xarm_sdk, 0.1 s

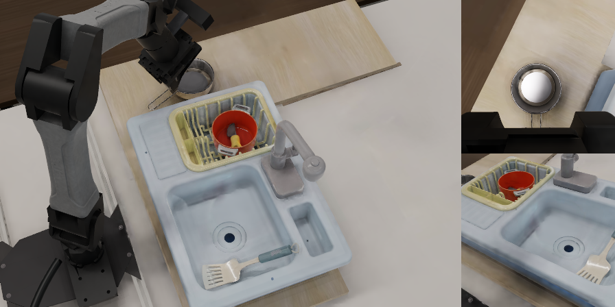R 242 276 66, 33 15 -93, 43 -90 0, 34. Camera 100 -484 1041, 18 49 -85, 94 -35 0
arm.set_servo_cartesian([242.1, 276.4, 65.7, 179.9, -21.2, 25.5])
arm.set_gripper_position(395)

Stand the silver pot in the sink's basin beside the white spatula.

arm.set_servo_cartesian([241.8, 275.0, 50.4, 179.6, -20.8, 25.3])
arm.set_gripper_position(387)
